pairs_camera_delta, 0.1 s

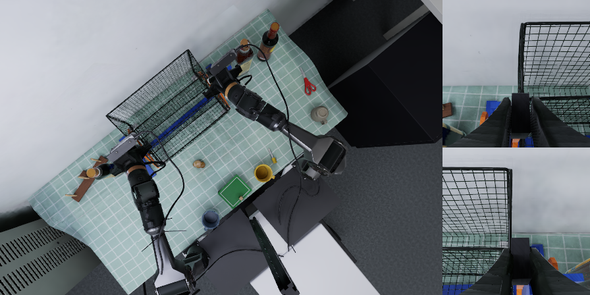R -31 -245 813, -48 -57 67, 77 -64 1, 14. L -309 -8 790, -49 -58 65, 78 -63 3, 14. Camera 1085, 0 -4 -100

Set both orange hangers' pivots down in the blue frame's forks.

R: position x=-4 y=+0 z=+13 rotation rx=-1.9 ry=+0.5 rz=-0.5 grip=-14 | L: position x=-5 y=+3 z=+22 rotation rx=-2.4 ry=+1.9 rz=-1.1 grip=-14
